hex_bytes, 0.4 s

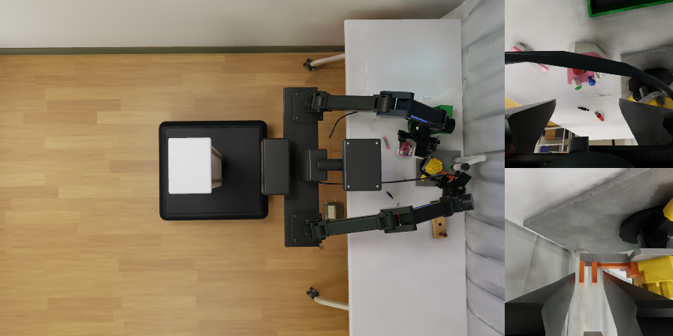R 851 1904 2, 36 70 61, -86 -1 51, 31. L 687 1906 120, -14 81 -56, 97 0 -25, 84. Camera 1983, 2 100 2, 100 -2 0

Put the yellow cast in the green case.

8218038127F1808806CD377289C7E25B58A5572005
